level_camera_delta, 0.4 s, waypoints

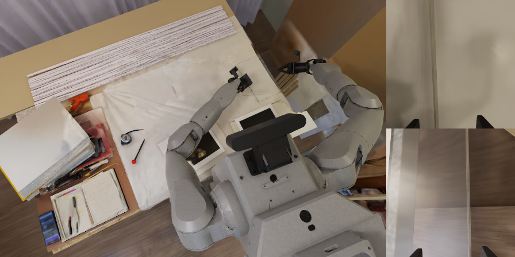R 562 1229 717, -77 59 23, 63 71 31, 37. L 333 1197 610, 52 73 44, 67 -67 32, 36. Camera 1228, 1 97 26, 100 -1 0

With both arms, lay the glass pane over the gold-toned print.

R503520495499500498499 L505501501500500500501
